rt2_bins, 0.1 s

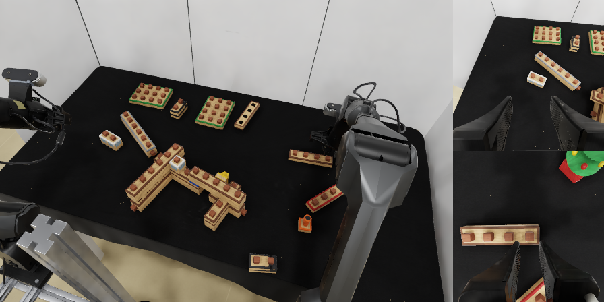R 483 -296 63, 25 4 -97, 10 -99 -1, 23. L 231 353 225, 66 12 -74, 18 -98 0, 48. Camera -133 -193 736, 60 20 -77, 32 -95 0

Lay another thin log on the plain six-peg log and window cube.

0 129 128 125 128 128 127 196 128 128 128 128 128 128 134
